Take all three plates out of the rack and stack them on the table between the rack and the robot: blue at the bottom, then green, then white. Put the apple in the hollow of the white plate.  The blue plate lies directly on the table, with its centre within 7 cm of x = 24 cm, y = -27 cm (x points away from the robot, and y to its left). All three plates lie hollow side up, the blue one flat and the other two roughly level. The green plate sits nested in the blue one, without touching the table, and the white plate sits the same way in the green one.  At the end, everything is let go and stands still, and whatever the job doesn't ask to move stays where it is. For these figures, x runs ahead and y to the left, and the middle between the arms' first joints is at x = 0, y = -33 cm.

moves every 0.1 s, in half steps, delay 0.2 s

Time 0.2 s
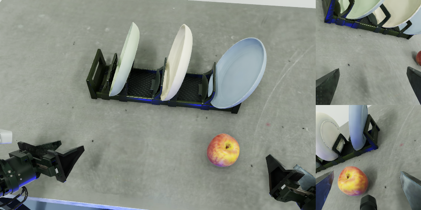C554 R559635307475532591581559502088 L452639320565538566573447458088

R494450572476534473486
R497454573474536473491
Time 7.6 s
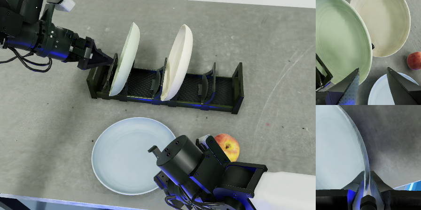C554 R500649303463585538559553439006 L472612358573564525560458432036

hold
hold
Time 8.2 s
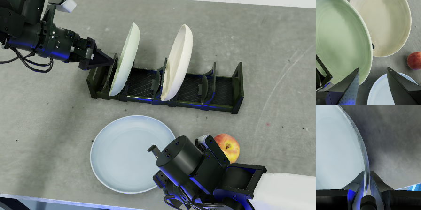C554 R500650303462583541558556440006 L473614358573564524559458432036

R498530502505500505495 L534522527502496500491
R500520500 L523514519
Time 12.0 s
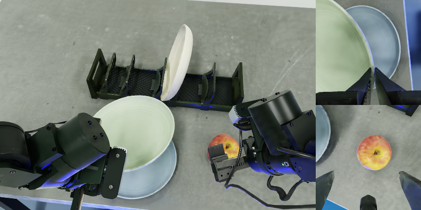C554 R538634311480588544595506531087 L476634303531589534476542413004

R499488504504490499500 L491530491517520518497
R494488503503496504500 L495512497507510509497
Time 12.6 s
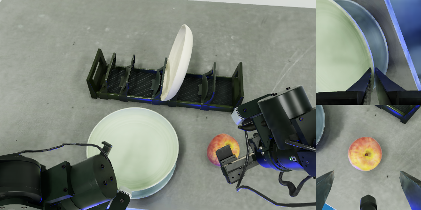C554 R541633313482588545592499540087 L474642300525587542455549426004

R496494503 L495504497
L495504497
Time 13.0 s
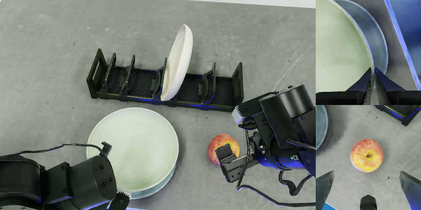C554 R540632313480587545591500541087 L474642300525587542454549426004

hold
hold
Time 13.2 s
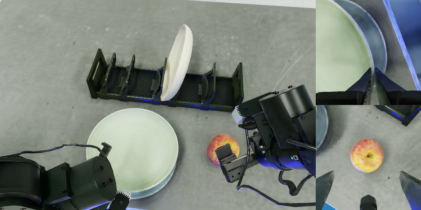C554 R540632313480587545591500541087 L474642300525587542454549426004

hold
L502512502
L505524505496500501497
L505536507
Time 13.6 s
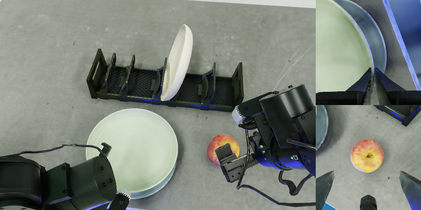C554 R540632313480587545591500541087 L474643300524587542454549426004

L509542505495500497497
L508534501
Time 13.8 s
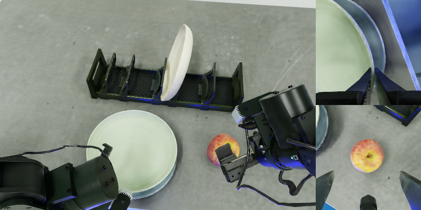C554 R540632313480587545591500541087 L473645300523588541454547425004

L508520501
L508508501
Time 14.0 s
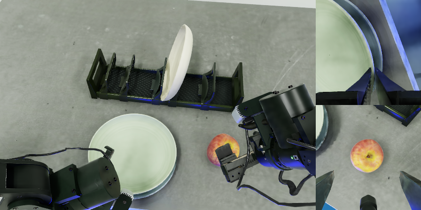C554 R540632313480587545591500541087 L473649301523589540454546424004

L504504499
hold
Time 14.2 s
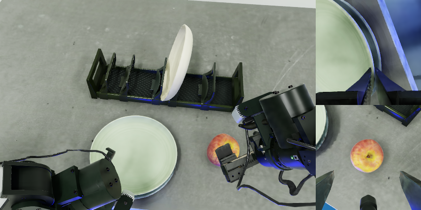C554 R540632313480587545591500541087 L474651301524588540454547424004

hold
hold
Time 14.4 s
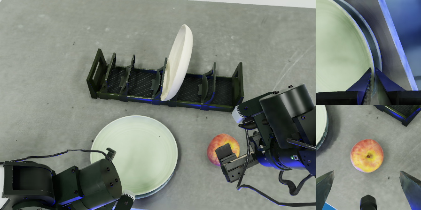C554 R540632313480587545591500541087 L474651301524588540454547424004

hold
hold
hold
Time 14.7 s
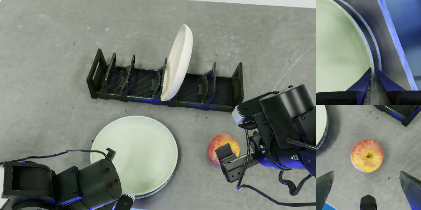C554 R540632313480587545591500541087 L474651301524588540454547424004

hold
hold
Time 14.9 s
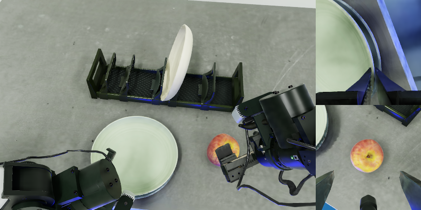C554 R540632313480587545591500541087 L474651301524588540454547424004

L502498500500500500515
L502496502500500500515
L500492500500500500517
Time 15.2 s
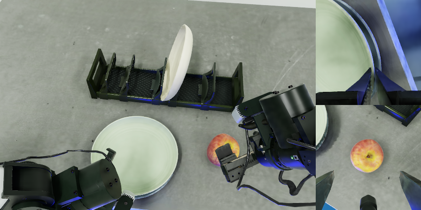C554 R540632313480587545591500541087 L474651301524588540454547424005

L498492498500500502507
L493482491498500502509
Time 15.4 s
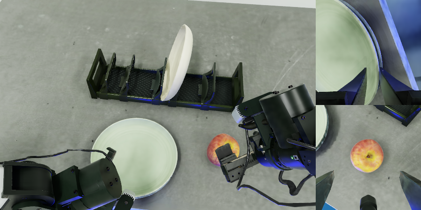C554 R540632313480587545591500541087 L475651301525588540455547424018

L488474484498500502506
L486446484496496499500
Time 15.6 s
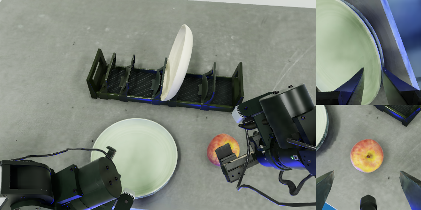C554 R540632313480587545591500541087 L475649301525588540455548425024

L484422488491490495500
L493422505480478485505
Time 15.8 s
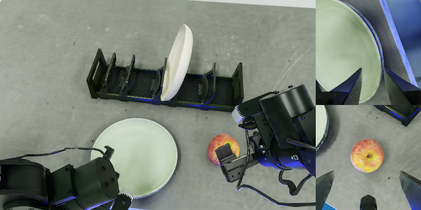C554 R540632313480587545591500541087 L474646300526588540455548425028

L499438518470468476505
L513452532465464469500
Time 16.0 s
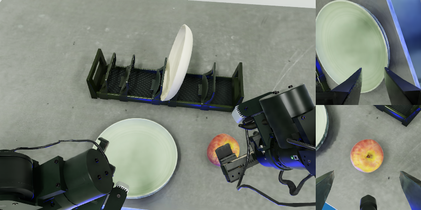C554 R540632313480587545591500541087 L474637300528587540460548422029

L524456541465464467500
L534462552465466465500
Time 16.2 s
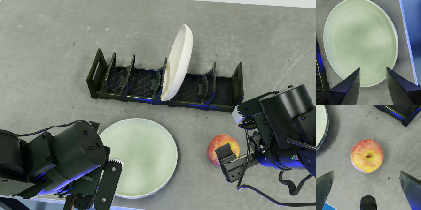C554 R540632313480587545591500541087 L474631303532588535474544414033

L541466559464466463500
L548468566466466462500
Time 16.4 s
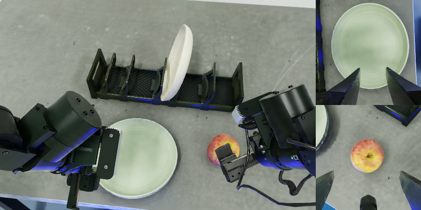C554 R540632313480587545591500541087 L476627309537588531489537408033

L551468569466464462500
L551468571466464460500
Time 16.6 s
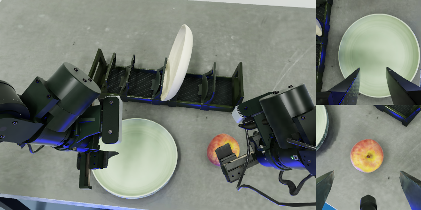C554 R540632313480587545591500541087 L480624315544586526504527404033

L551468573466464460500
L551468573466464460500
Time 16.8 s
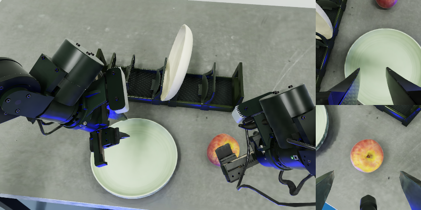C554 R540632313480587545591500541087 L484621323550583523518516403033

L551468573464462461500
L551468573464462461500
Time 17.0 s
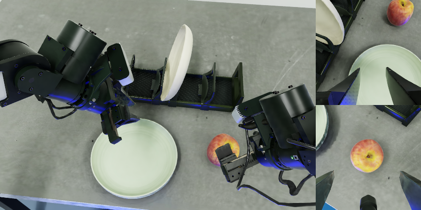C554 R540632313480587545591500541087 L489619330557579522531504405033

L549468576464462461500
L547468574466464462500
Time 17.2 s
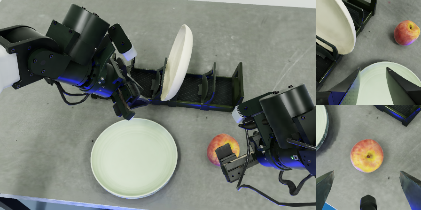C554 R540632313480587545591500541087 L493616338564574521542490410033

L547470572469466464500
L536478553476474471500
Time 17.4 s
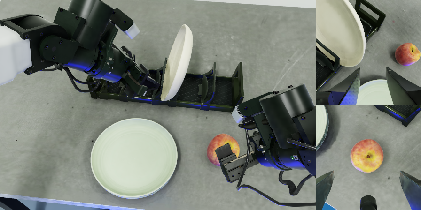C554 R540632313480587545591500541087 L497613345570568522551475417033

L526486537481482481500
L512492516488490490500
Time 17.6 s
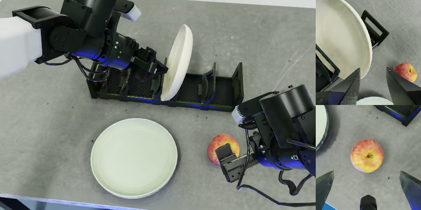C554 R540632313480587545591500541087 L501611352574563524556463426033

L507498505493496495500
hold
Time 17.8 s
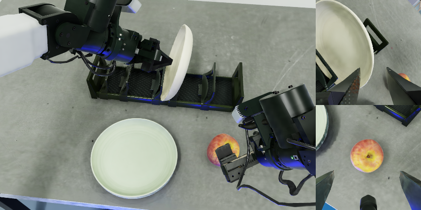C554 R540632313480587545591500541087 L503610355576560526558456431033

hold
hold
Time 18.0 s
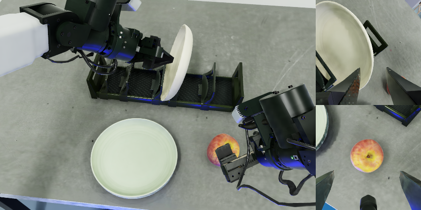C554 R540632313480587545591500541087 L503609355576559526558455432033

hold
hold
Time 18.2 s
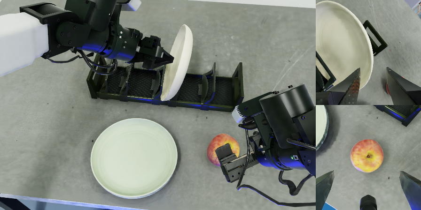C554 R540632313480587545591500541087 L503610355576559526558454432033

hold
hold
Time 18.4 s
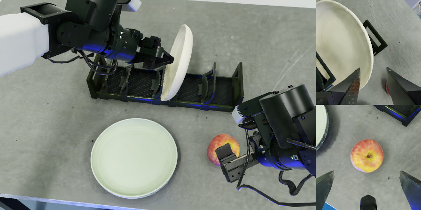C554 R540632313480587545591500541087 L503610355577559525558454433033

hold
L513512504
L525522506500502498500
L538534511500502498492
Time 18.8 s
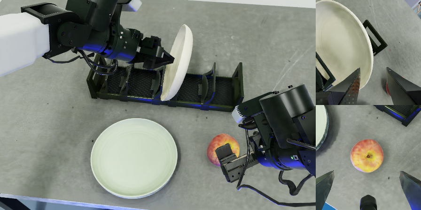C554 R540632313480587545591500541087 L504610356577559525558454433033

L546536513502500498492
L536528513502498498492
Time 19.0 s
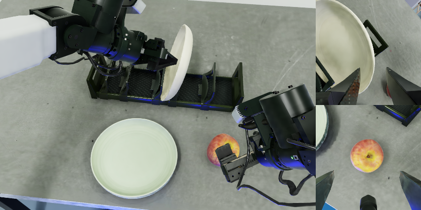C554 R540632313480587545591500541087 L506613356577559524557453432031

L524516513
L511506508502498500476
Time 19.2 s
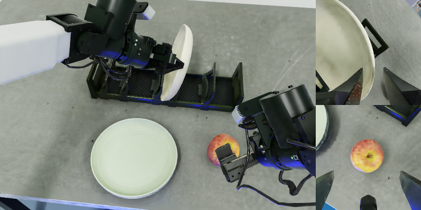C554 R540632313480587545591500541087 L511617357578558523556453432025

L503504506502498502478
L498502502500500502491
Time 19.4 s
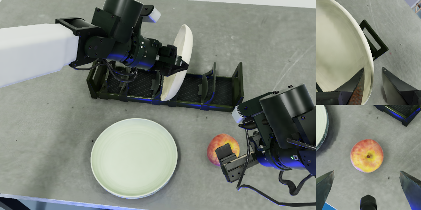C554 R540632313480587545591500541087 L513618358578558524556452432016

L498500502500500502494
L500500500500500502494
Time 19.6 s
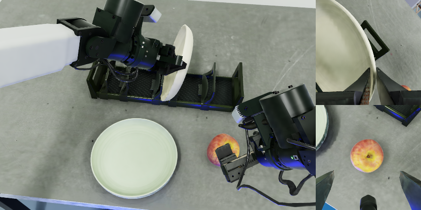C554 R540632313480587545591500541087 L513618358578558524556453432007

L500500500502500500494
hold
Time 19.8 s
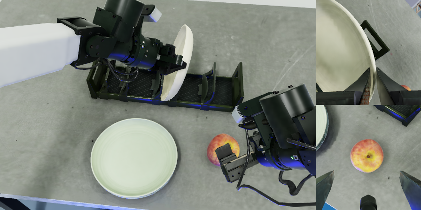C554 R540632313480587545591500541087 L513618358578558524556452432007

hold
hold
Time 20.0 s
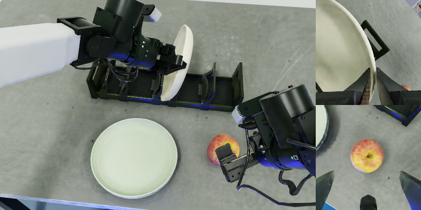C554 R540632313480587545591500541087 L513618358578558524556453432007

hold
L502490498
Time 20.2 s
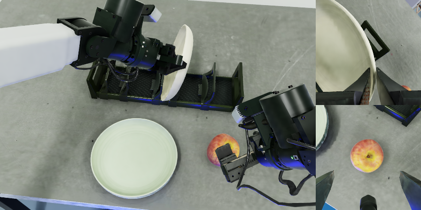C554 R540632313480587545591500541087 L513618358578558524556453432007

L503480495
L506450487
L511424478
L514400456
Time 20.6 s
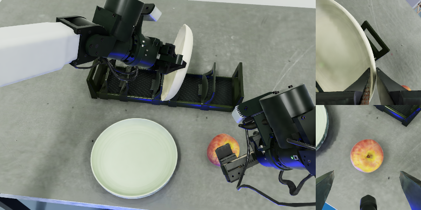C554 R540632313480587545591500541087 L513616358577558525557453432007

L509394440498500502494
L492436416509512517494
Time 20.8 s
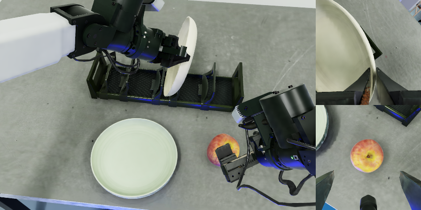C554 R540632313480587545591500541087 L514608356578558525556454431007

L473482401520524529494
L460530405530534538494
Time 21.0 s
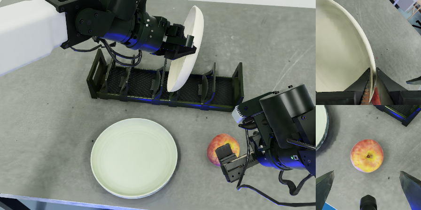C554 R540632313480587545591500541087 L515598349578558525555455430007

L455548416534538541494
L453552424536538541494
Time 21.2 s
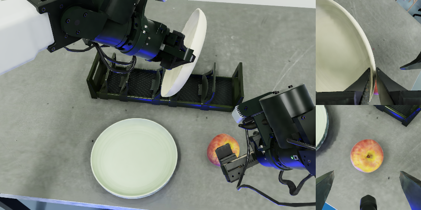C554 R540632313480587545591500541087 L513597339574563522552466422007

L449550429538538541494
L448552431538538539494
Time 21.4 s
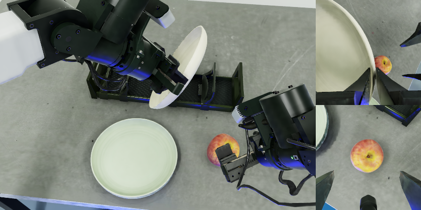C554 R540632313480587545591500541087 L509601331568570520545481413007

L444554435536538539494
L441558442536538539494
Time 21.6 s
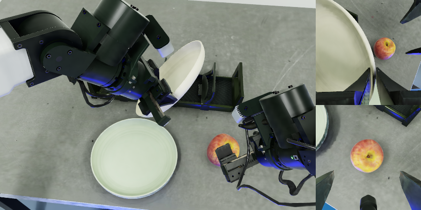C554 R540632313480587545591500541087 L505606324561576520535497407007

L440560446536538539494
L437562453536538539494
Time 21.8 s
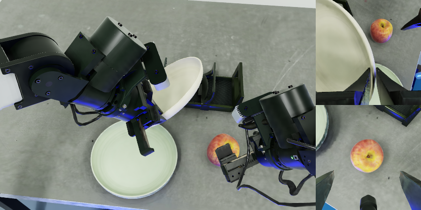C554 R540632313480587545591500541087 L500612317554581521522511403007

L435564459536538539494
L434566463536538539494
